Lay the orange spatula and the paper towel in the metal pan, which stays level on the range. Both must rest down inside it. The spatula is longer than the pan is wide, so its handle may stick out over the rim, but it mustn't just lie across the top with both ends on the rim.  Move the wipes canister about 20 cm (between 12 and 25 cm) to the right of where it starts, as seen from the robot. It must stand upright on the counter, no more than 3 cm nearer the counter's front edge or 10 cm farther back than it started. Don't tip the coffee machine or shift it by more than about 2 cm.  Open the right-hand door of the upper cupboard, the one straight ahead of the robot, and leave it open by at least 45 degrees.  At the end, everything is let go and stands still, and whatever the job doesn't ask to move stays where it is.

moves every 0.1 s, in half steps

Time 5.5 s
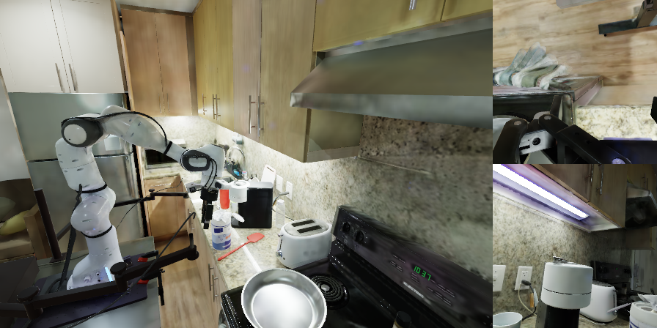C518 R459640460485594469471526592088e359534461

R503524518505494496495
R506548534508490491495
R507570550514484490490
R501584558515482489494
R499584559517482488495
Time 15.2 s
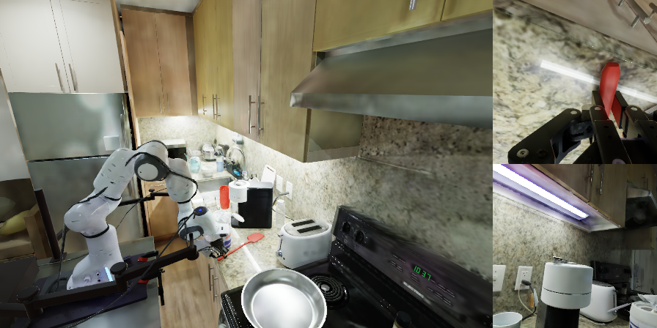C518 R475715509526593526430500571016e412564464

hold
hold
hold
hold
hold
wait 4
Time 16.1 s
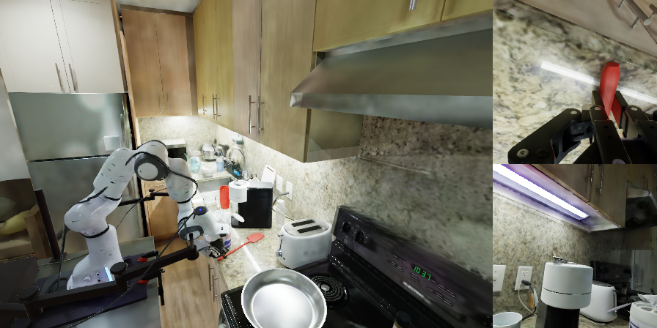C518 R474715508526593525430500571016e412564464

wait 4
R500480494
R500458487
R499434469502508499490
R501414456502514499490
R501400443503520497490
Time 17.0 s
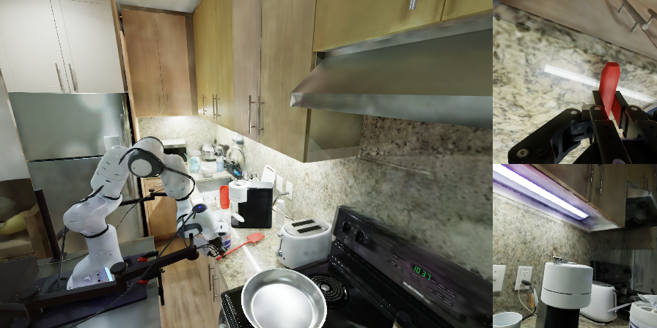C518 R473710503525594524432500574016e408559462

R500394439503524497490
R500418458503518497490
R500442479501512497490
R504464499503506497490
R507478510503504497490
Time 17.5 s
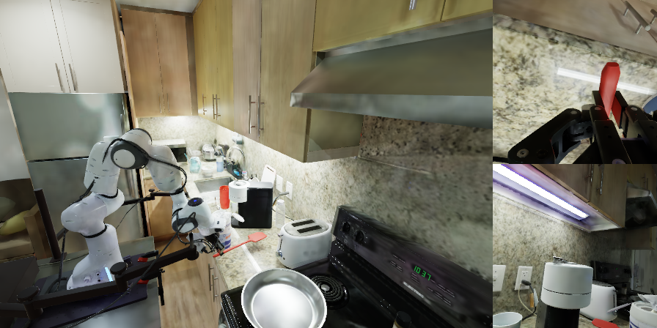C518 R472700496526594521438500579016e399551458

R512482513505502494490
R516484510505502494490
R517484507503502495490
R516486505
R512490505
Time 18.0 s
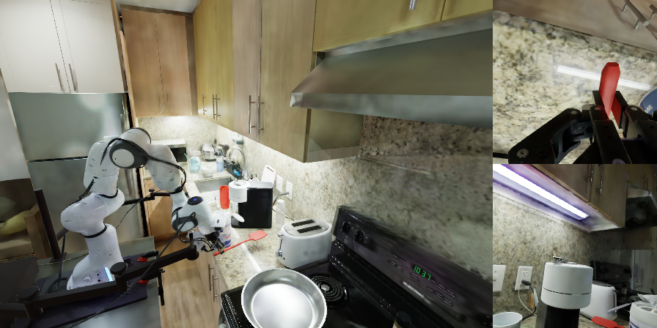C518 R472698497528594522440499580016e398550457

R509496503
R505500503
R503502501
R503504501
R502504499
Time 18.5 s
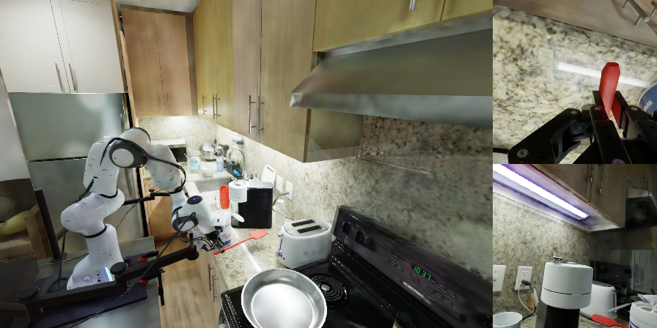C518 R473697497529593522439500580016e397550457

R502504499
R502504499
R502504499
R502504499
R502504499
R502504499
R501504502
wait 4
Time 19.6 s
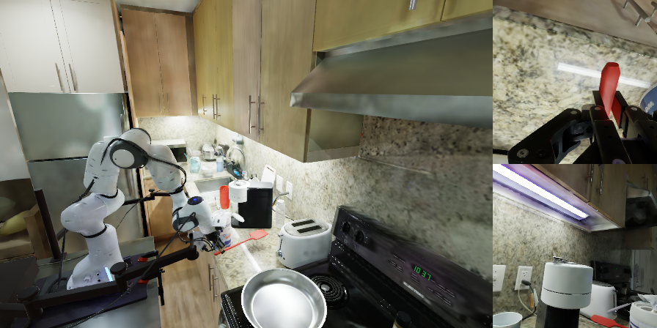C518 R473698497528593522439500580016e398550457

hold
R486494475502510499490
R471492448501520497490
R466492446502520499490
R453488429500524500490
R447480418500528500490
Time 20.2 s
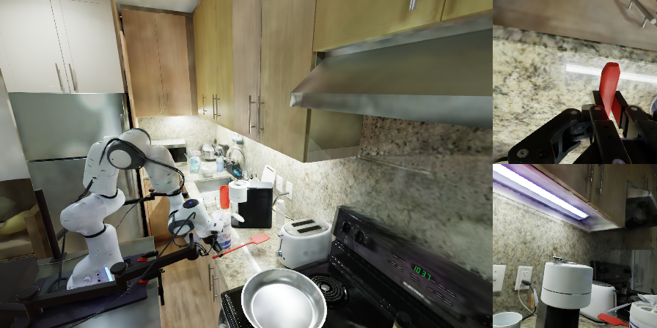C518 R471699490531593521448498585016e397550455

R441472410499532498490
R448472426497526499490
R460464424497528499490
R473458420497532499490
R483456419497532499490
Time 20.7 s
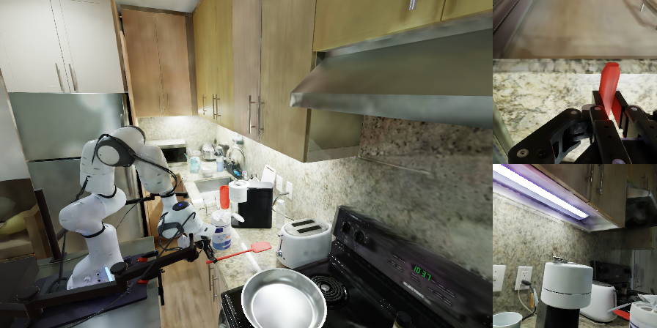C518 R467696477536592516463498593016e392547452

R502452418497530499490
R518450423497528499490
R525452433498524501490
R537452438498522501490
R549450441498522501490
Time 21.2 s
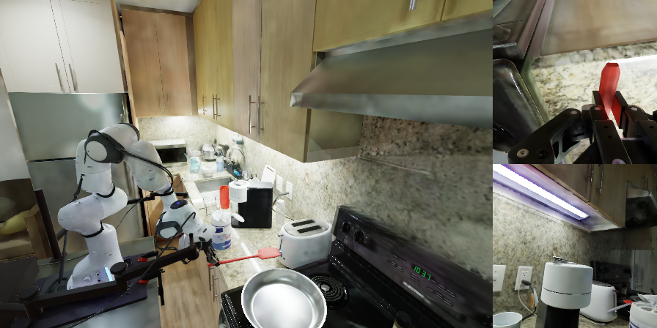C518 R473688464540591510479499598016e386544451

R549454447498520501490
R552454446499520503490
R553454442499520503490
R549456443499520503490
R544458440500524506490
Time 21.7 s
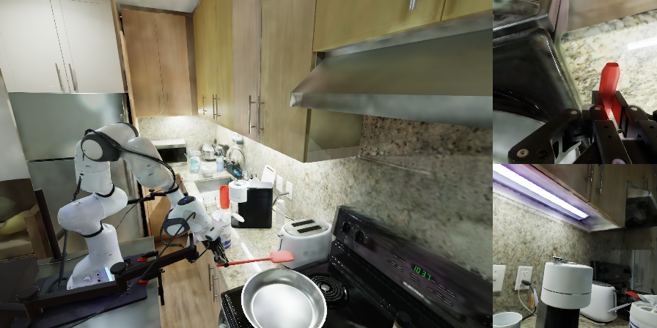C518 R484681454542590505490499599016e385543450

R539462442501528510490
R524472463501524510490
R514476477503530516490
R504482486503536522490
R501486483503542529490
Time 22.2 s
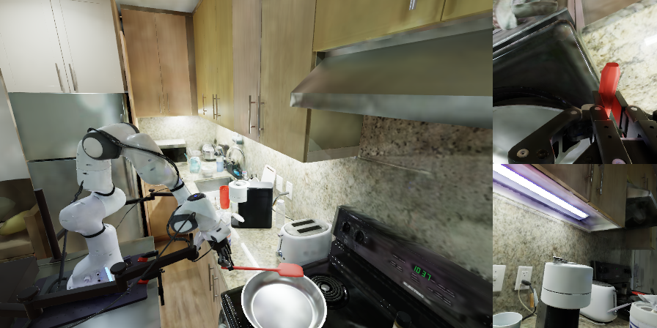C518 R489678446535594499509498600016e385543452

R504484478503544530490
R505494475503536529490
R504504478503524524490
R504514484502516520490
R501524491503510518490
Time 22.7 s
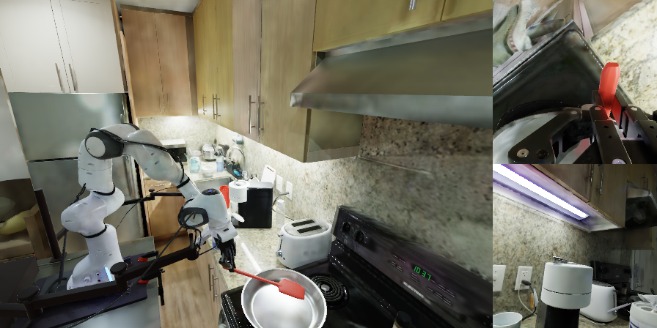C518 R491677442522597494527499596016e387543454

R501526497505506515490
R503526501504504513490
R501524504504504513490
R501522504505504511490
R499514504505502509490
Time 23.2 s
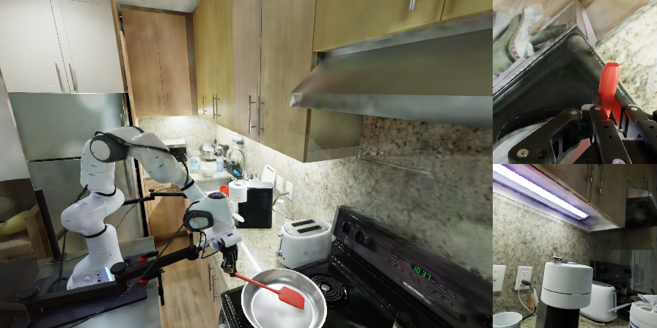C518 R492681441516599495529500596016e390546453

R498510507504502507490
R496504508504502507490
R494502508504502505490
R492502509504502505490
R492502509504502505490
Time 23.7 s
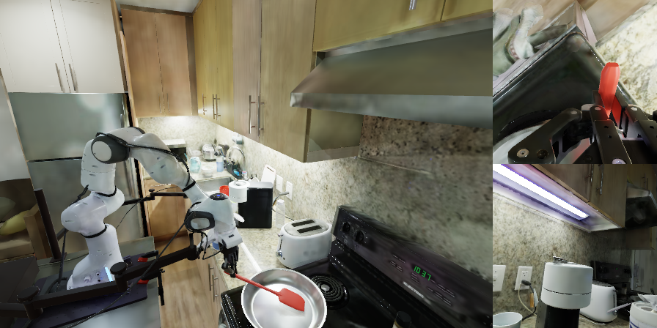C518 R492682440515599495530500596016e392546453

R494500508
R496500508
R498500507
R497502505
R497502503
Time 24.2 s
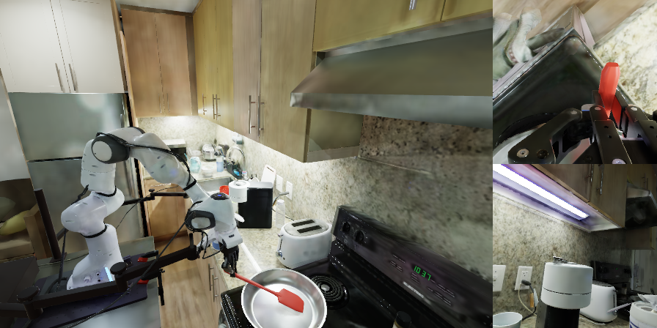C518 R492682441514599496531499595016e392546453

R497502503
R496502501
hold
hold
hold
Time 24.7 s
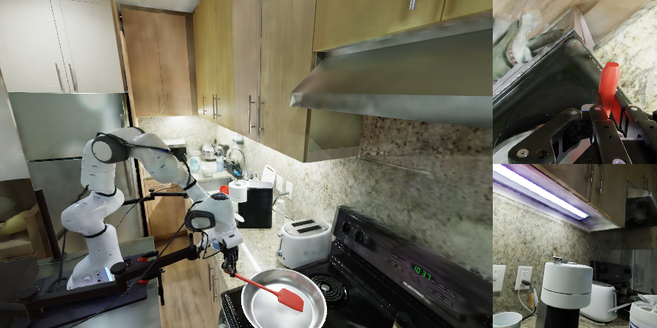C518 R491682441513599496530500595016e392546453

hold
R498500501500500500526
R498500501500500500526
R498500501500500500526
R499500498500500500517
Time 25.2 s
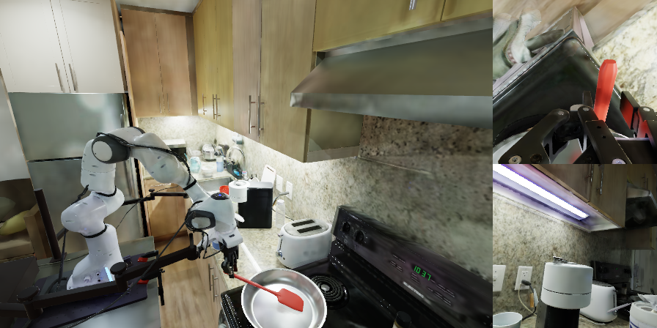C518 R491682442513599496529500596038e392546453

R499500496500500500508
hold
hold
hold
hold
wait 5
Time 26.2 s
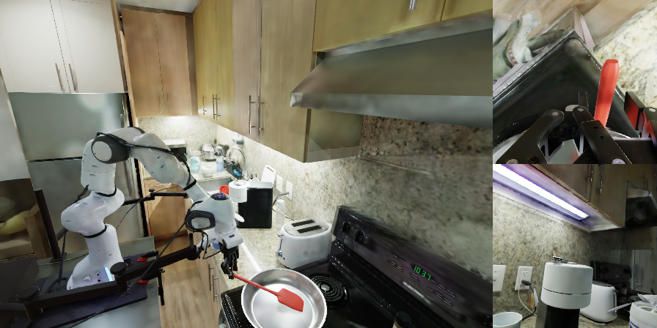C518 R491682441513599496529500596042e391546453

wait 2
R505470509499500503505
R510438518497500505505
R511412543498490507510
R514394567500480506506
R506406588502470506511
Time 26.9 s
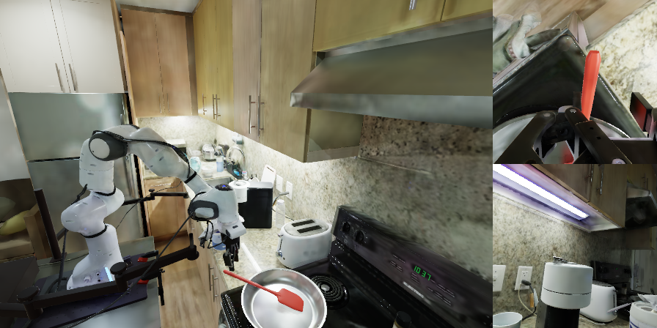C518 R492673446510599497524501597054e388544455

R499426597504462505506
R495452585503466503505
R492464582503466503505
R492468584504464505505
R493470578504466505500
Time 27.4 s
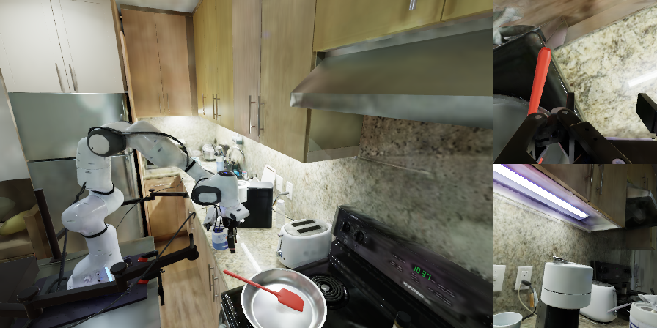C518 R491665463507600501501499600065e383541458

R494466583503464503506
R496462587503462503506
R496464581503466503505
R496462583503466503505
R495460585503464503505
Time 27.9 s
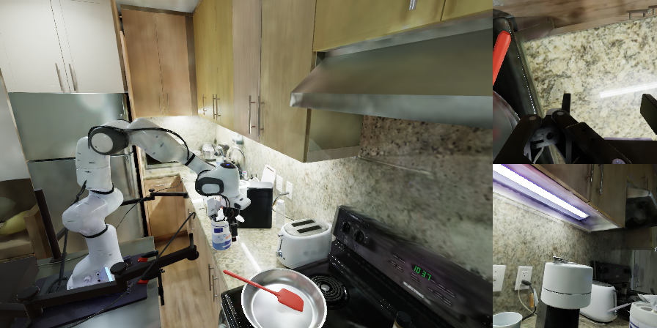C518 R489661478503600505478496597074e382541461

R497464578503466503500
R496462583503466503506
R496462587504464505506
R498466580503466503505
R495468585503464503505
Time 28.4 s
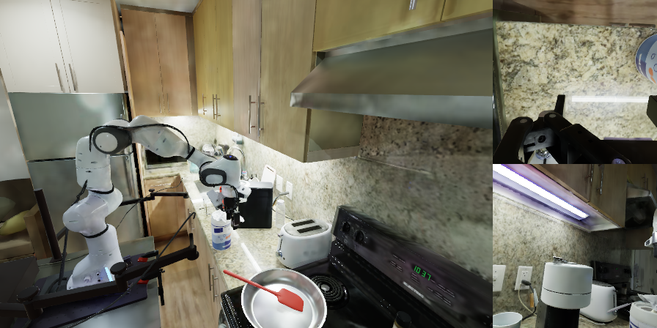C518 R486656493498600507456493589082e381540464

R492472588506462505505
R493478578504468505500
R487484581503472503500
R484492583503476503500
R482496583503480503500
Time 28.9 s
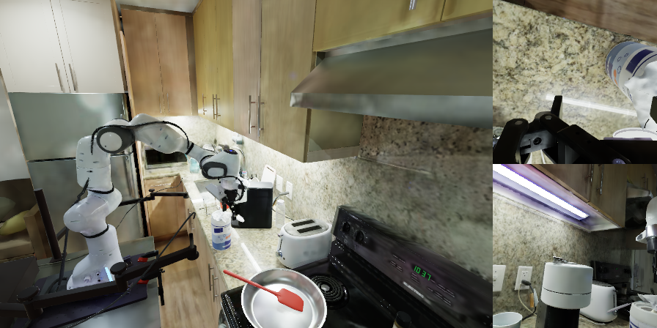C518 R481653507494599508439490579087e381540466

R486498569503486501500
R489498558503488501500
R489500547503490501500
R492500542503492501500
R493502538
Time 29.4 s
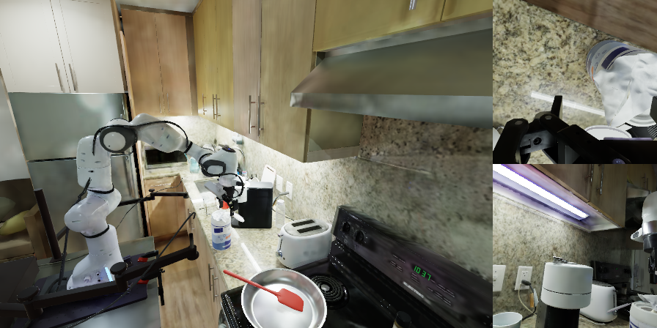C518 R477653517492599509433488573087e381541468

R494502533501496502500
R494500529
R496500526500498500500
R498500526500498500500
R498500526
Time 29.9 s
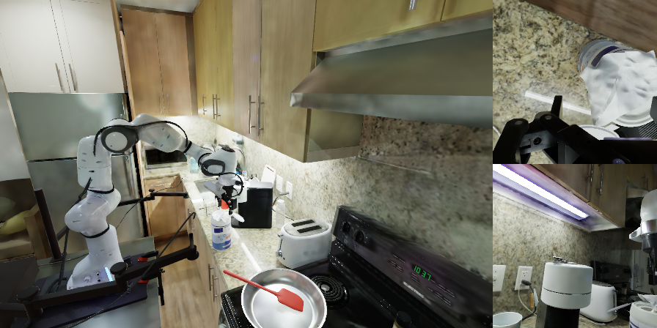C518 R475654521491599509431488571087e381541469

R499500523500498500500
R501500516
R504498511
R505498509
R505498509
R505498509
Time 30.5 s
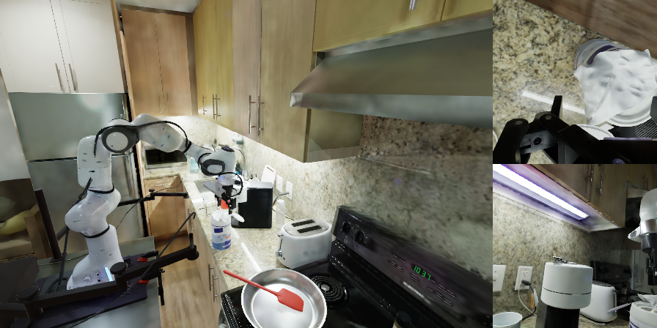C518 R474654522491599509430487571087e381541469

R507498508
R506498506
R508498504
R506500500
R504500499
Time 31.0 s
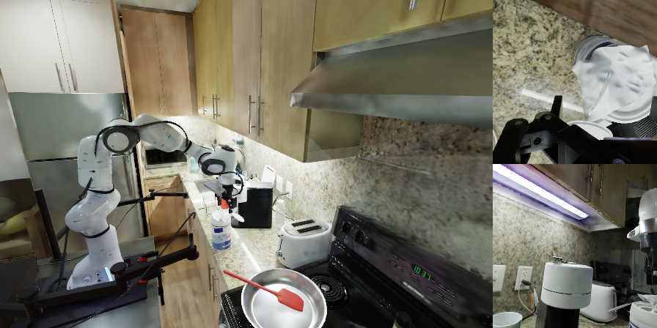C518 R475654523491599509430487570087e381541469

hold
hold
hold
hold
hold
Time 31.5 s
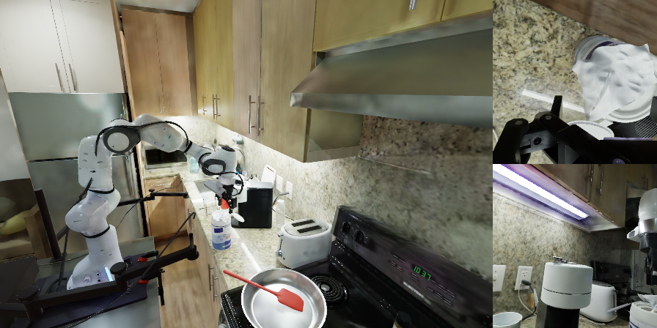C518 R475654523491599509431487571087e382541469

hold
R495520497500508500500
R491542499500518500500
R487560500499518498500
R488568502499516498500
R490554501499510496500
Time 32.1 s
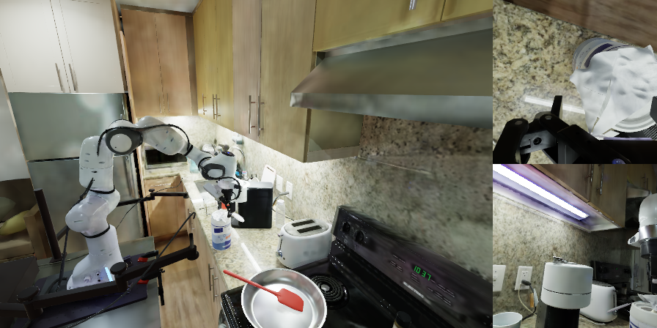C518 R474661524490599510437486577087e384542470

R494548500501506496500
R497540499501504496500
R497534497
R499524496
R499516496
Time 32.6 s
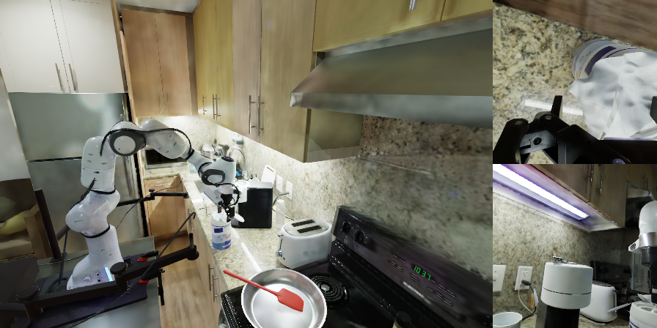C518 R473667524490599510439486578087e386544470

R499502498500500494500
R499494498500500494500
R497490497498500494485
R497484497498500494485
R497482497498500494471
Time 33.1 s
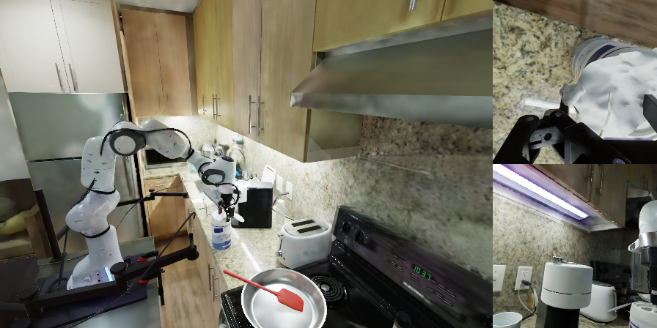C518 R473666525490599510439486578073e386543470

R496480495498500494481
R494484494499500496468
R492486494499498496476
R489490493499498498471
R489494493499500498481
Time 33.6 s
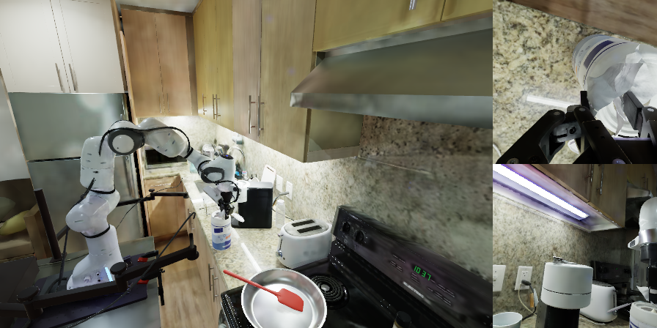C518 R474664525492599510439487578037e385543470

R489494493499500498460
R489494493500500500467
R487498491498500501476
R487502493498500501483
R489500493500500500483
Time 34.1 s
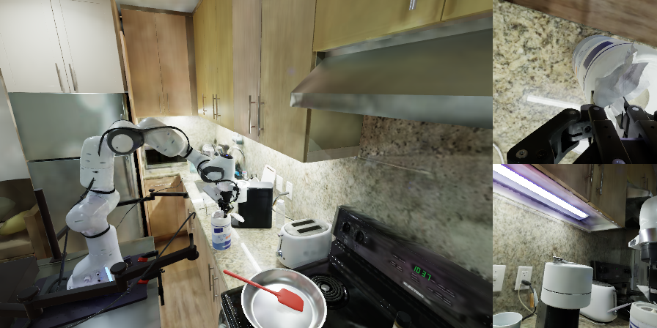C518 R474663525492599510439487578018e384542470

R492500494500500500483
R494500495
hold
hold
hold
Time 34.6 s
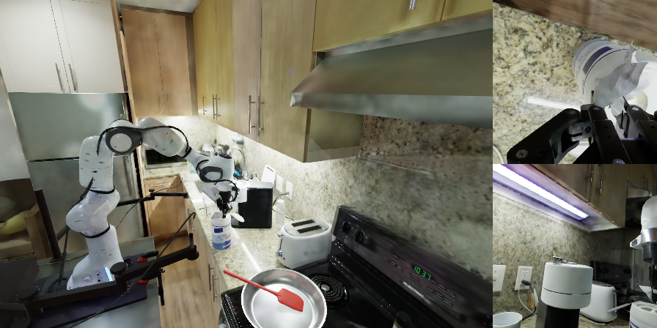C518 R472663524492599509439488578018e383542470

R504500501
R503500503
R503500503
R504500505
R502500506
R502500506
R503500503
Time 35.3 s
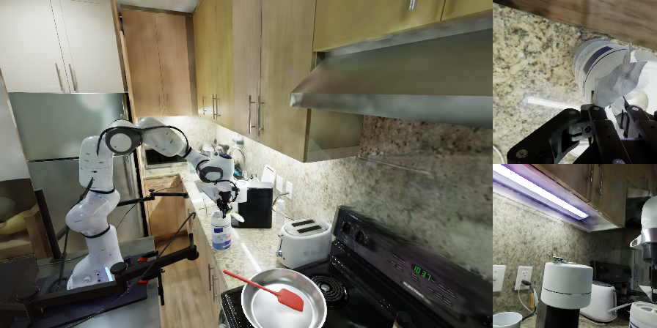C518 R472663524492599510439487578017e383542470

hold
hold
hold
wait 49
R505470488
R511440474
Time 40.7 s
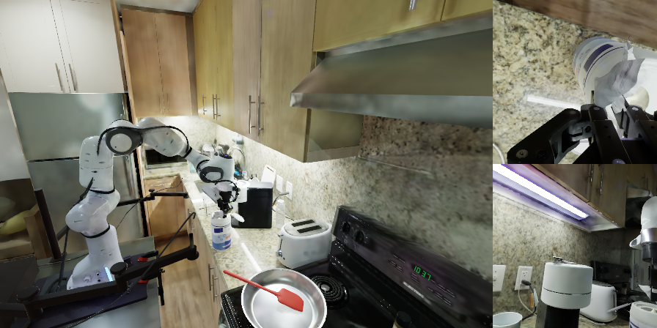C518 R473662524492599510439487578017e383542470

R522434449496504499490
R528434427492510496490
R532444413490514495490
R519462431492510496490
R519482427488512495490
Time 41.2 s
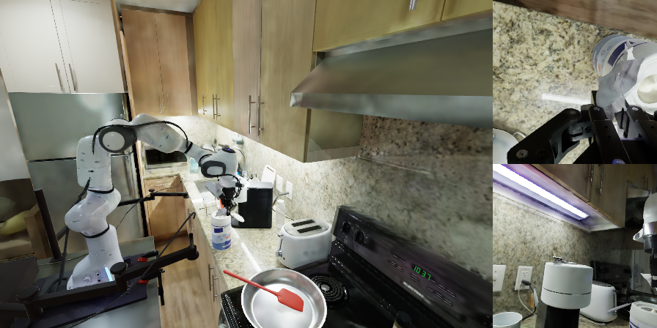C518 R480653513495599509444490582017e381540468

R524496421486514494490
R531506411483518493490
R525504425486518494490
R531508425487520493490
R535512424487522491490
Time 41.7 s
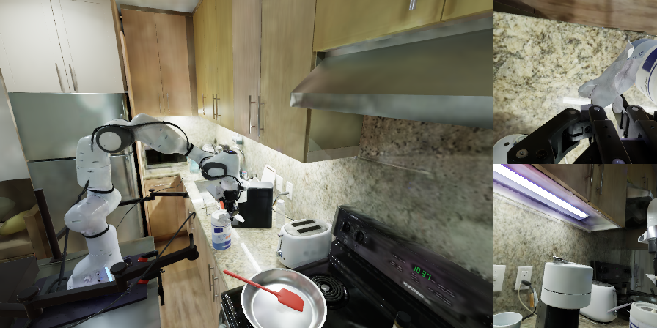C518 R485654500497600503451496587017e381540466

R543516416484524490490
R538514432487520491490
R539514431487520491490
R543514428487520491490
R550514418486522490490
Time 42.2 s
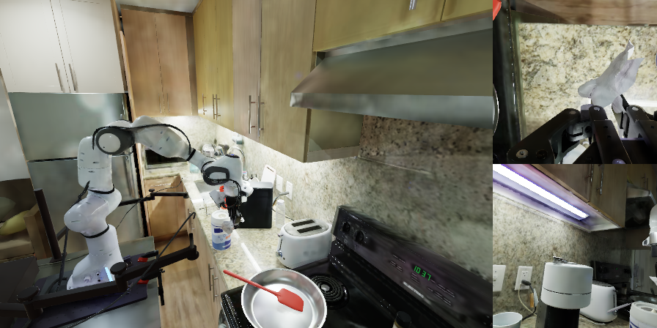C518 R491656486501600497461503592017e383542464

R543512434489518491490
R544512432489520491490
R545514429487522491490
R550514419484524490490
R543512434487518491490
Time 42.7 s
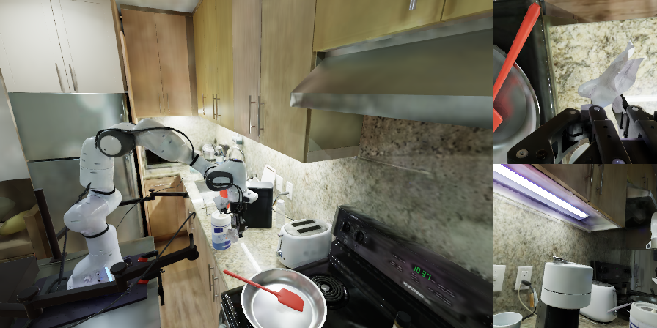C518 R497659473504599490472510595017e387543462

R544514432487518491490
R546514427486520490490
R552514417486524490490
R543512434489520491490
R544512432489520491490
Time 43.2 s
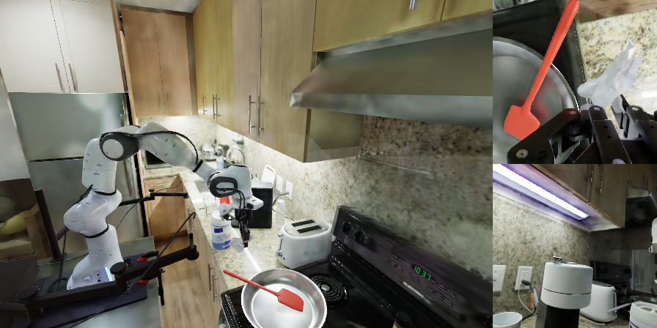C518 R504661459506599484483517597017e392546460

R547512429486520490490
R552514419484522490490
R545512436487518491490
R546514433487518491490
R550514430486520490490
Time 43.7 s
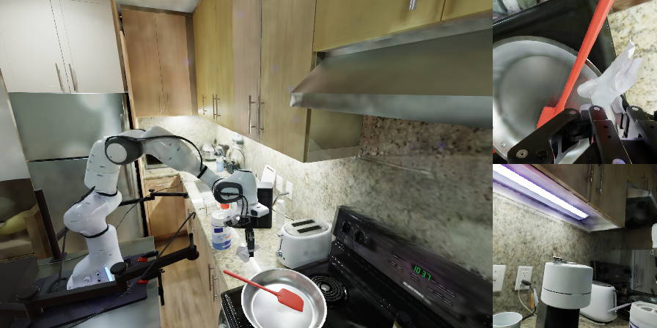C518 R510664446507597477494523597017e397550459

R554514418486522488490
R546512433488518489490
R546514433487516491490
R550516430487518491490
R555518420486518490490
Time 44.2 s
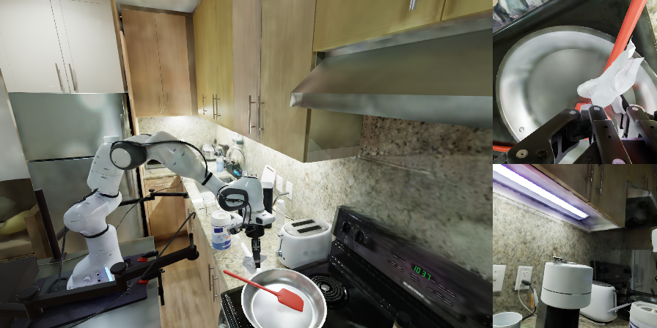C518 R517666433508595471505529596017e403554457

R547516435489516491490
R547524435487518491490
R550530432484520490490
R554534425484522488490
R547530442484518490490
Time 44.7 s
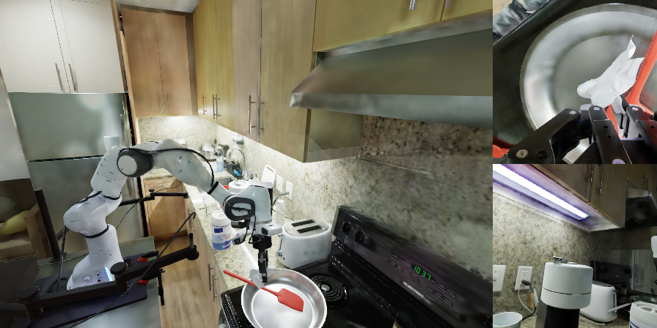C518 R523671420508593465517534593017e410561455

R548540445484518490490
R549550449484520490490
R551556449482522489490
R546548459482518491490
R544544466484514490490
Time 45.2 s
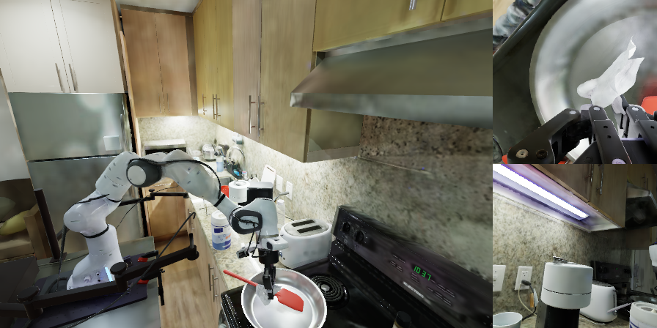C518 R528681411506591459529538588017e417571454

R540538475487512491490
R535532477487510491490
R531526480487508491490
R525522486489506493490
R522518491490502495490
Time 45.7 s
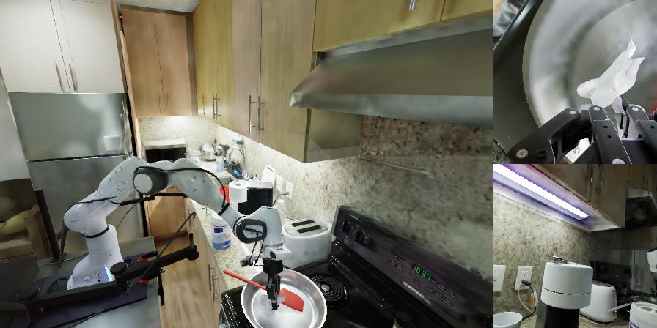C518 R531687407505589456534540585017e421578454

R519516494492502494490
R517514495492500496490
R515514495492500496490
R515514495492500496490
R513510496492500496490
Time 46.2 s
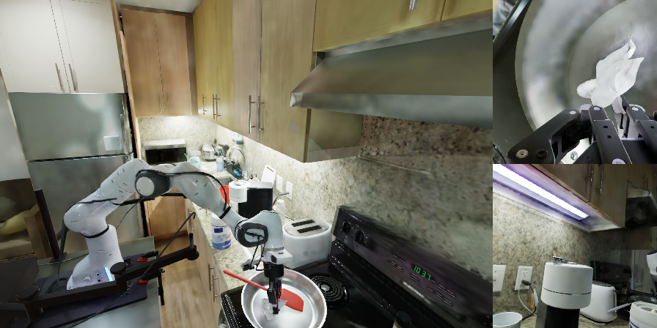C518 R532691406505589455534541585017e423581453

R514504498492500496490
R512500498492500496490
R513496500494500494490
R510496499494500495490
R510496499494500495490
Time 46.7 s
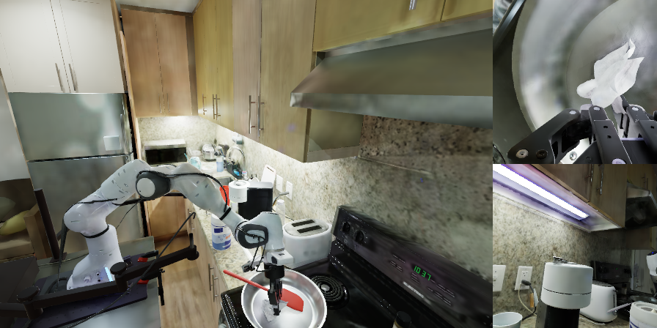C518 R533692406506589455534541585017e423582453

R506496500494500495490
R505498503
hold
hold
hold
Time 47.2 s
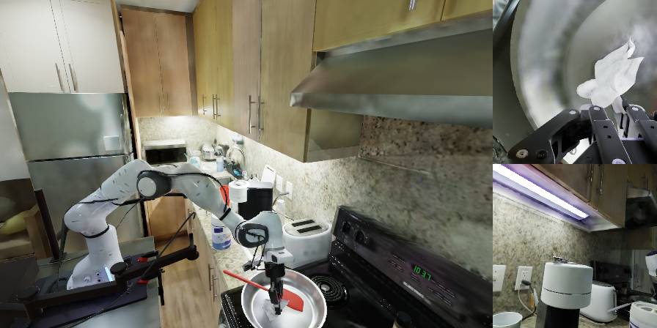C518 R534691406508588452535542584017e423582454

R497500497
R497500497
hold
hold
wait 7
R498498501501500502535
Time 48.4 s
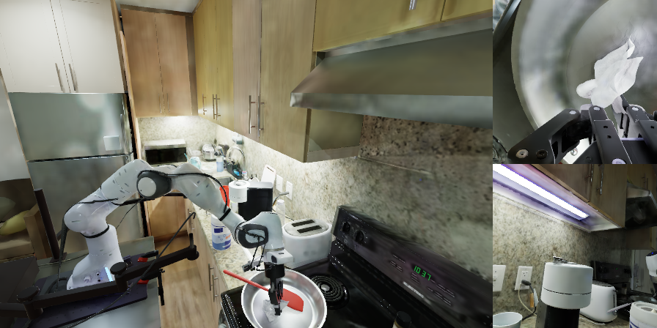C518 R534691406508588452535542583017e423582454

R498498501501500502535
R498498501501500502535
R498498501501500502525
R498498501501500502516
R499498503501500502506
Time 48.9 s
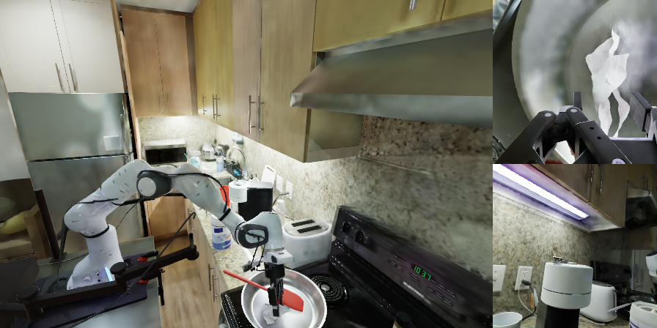C518 R534691405508588452535542583052e423582454

hold
hold
hold
hold
hold
